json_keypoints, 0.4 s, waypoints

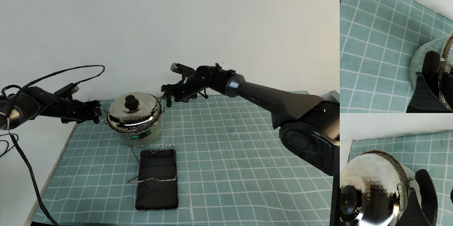R 471 41 157, 45 51 -73, 18 -85 -49, 48. L 400 331 151, 53 -18 -83, 20 -92 34, 26. Camera 16 30 573, 67 3 -75, -1 -100 -5
{"right": {"points": [417.4, -21.0, 245.2, 464.8, 69.7, 173.9, 477.2, 12.0, 140.8]}, "left": {"points": [336.1, 352.7, 250.4, 404.6, 309.6, 159.0, 395.4, 351.4, 143.6]}}

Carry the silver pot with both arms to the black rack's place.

{"right": {"points": [416.3, -13.6, 239.2, 463.9, 73.7, 165.8, 475.2, 23.9, 137.2]}, "left": {"points": [336.1, 352.6, 250.5, 402.0, 321.3, 154.7, 398.0, 339.7, 148.0]}}
